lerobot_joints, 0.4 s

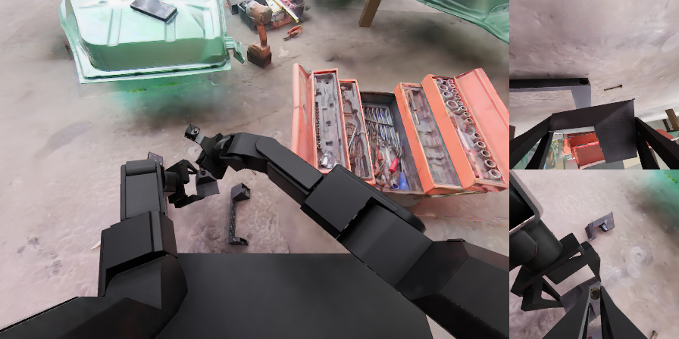R joints -31 -3 49 -60 -18 28 34, 546 176 229, 24 72 -65, 95 -32 0, 10. L joints 18 1 21 67 69 73 -51, 523 204 121, 30 -55 -78, 95 26 18, 81. Torso joints 328. Base. Camera 219 27 758, 49 0 -87, 0 -100 0
{"right_j1.pos": -31.1, "right_j2.pos": -3.4, "right_j3.pos": 49.3, "right_j4.pos": -60.1, "right_j5.pos": -17.8, "right_j6.pos": 27.8, "right_j7.pos": 34.1, "right_grip.pos": 10, "left_j1.pos": 17.6, "left_j2.pos": 0.6, "left_j3.pos": 21.0, "left_j4.pos": 67.4, "left_j5.pos": 69.4, "left_j6.pos": 72.6, "left_j7.pos": -51.2, "left_grip.pos": 81, "t1.pos": 327.9, "forward.pos": 0.0, "left.pos": 0.0, "turn_left.pos": 0.0}

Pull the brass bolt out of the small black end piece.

{"right_j1.pos": -31.1, "right_j2.pos": -3.4, "right_j3.pos": 49.3, "right_j4.pos": -60.1, "right_j5.pos": -17.8, "right_j6.pos": 27.8, "right_j7.pos": 34.1, "right_grip.pos": 0, "left_j1.pos": 17.6, "left_j2.pos": 0.6, "left_j3.pos": 21.0, "left_j4.pos": 67.4, "left_j5.pos": 69.4, "left_j6.pos": 72.6, "left_j7.pos": -51.2, "left_grip.pos": 60, "t1.pos": 327.9, "forward.pos": 2.7, "left.pos": -2.2, "turn_left.pos": 1.9}
